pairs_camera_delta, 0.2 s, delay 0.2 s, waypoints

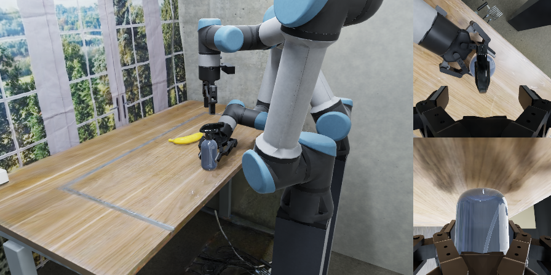R 10 75 1192, -41 72 -56, 88 16 -44, 59. L 10 -102 1123, 0 93 36, 19 36 -91, 85. Camera 541, 0 -93 -36

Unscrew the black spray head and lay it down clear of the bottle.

R: position x=+1 y=-1 z=+0 rotation rx=+0.1 ry=+0.2 rz=+0.1 grip=-40 | L: position x=+0 y=+2 z=+2 rotation rx=-0.4 ry=+1.3 rz=+0.5
